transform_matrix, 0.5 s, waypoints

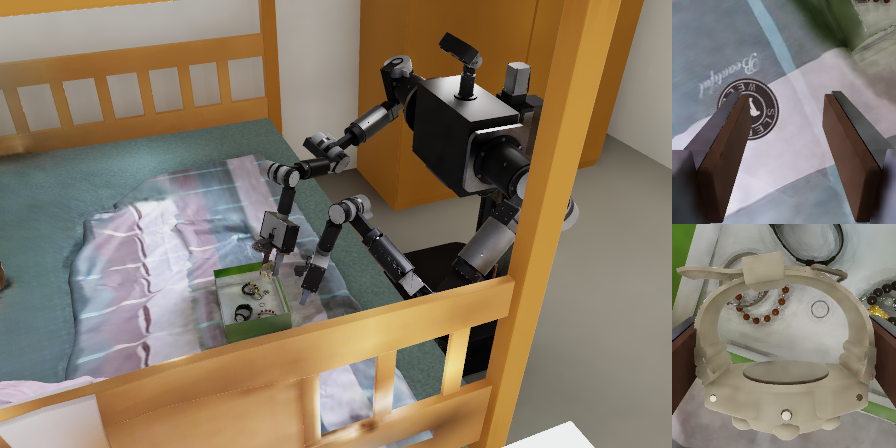R 654 41 149, 36 26 -90, 26 -95 -17, 59. L 611 262 200, 32 -9 -94, -49 -87 -8, 30. Camera 959 1473 1308, -28 -78 -56, -94 34 0
right matrix: 0.898 0.258 0.357 0.654 0.171 -0.951 0.257 0.041 0.406 -0.170 -0.898 0.149; gripper: 0.059
left matrix: 0.814 -0.486 0.319 0.611 -0.484 -0.871 -0.091 0.262 0.321 -0.080 -0.944 0.200; gripper: 0.030

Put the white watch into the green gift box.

right matrix: 0.852 0.279 0.444 0.676 0.136 -0.936 0.326 0.057 0.506 -0.217 -0.835 0.049; gripper: 0.019
left matrix: 0.814 -0.486 0.318 0.611 -0.483 -0.871 -0.092 0.261 0.322 -0.079 -0.943 0.200; gripper: 0.029
